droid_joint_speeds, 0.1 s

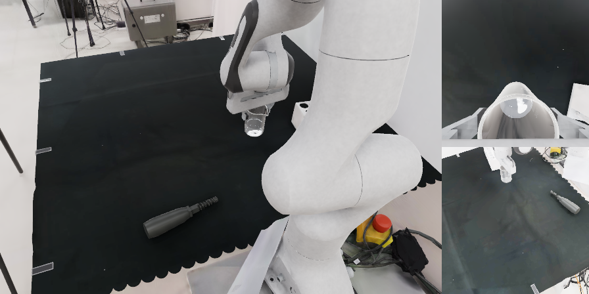R joints -7 15 -4 -143 2 158 28, 461 -88 115, -1 -1 -100, 9 -100 1, 66. Camera -240 299 750, 66 -25 -71, -34 -94 2

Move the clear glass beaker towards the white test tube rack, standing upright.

[-0.24, 0.39, -0.03, 0.69, 0.05, -0.31, -0.30, 0.22]
